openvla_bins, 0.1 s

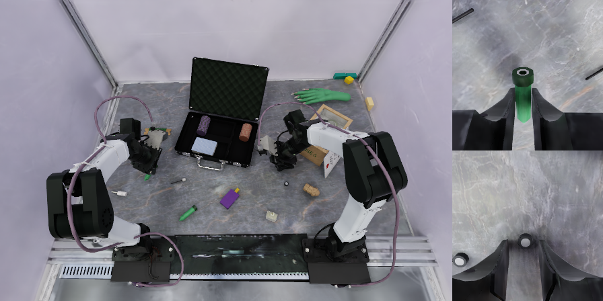R 195 53 930, -48 45 76, 0 -86 51, 31. L -276 70 910, 18 22 96, 89 38 -25, 16. Camera 859, -3 -49 -87

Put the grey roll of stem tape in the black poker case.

131 120 120 128 133 137 90 128 128 128 128 128 128 0
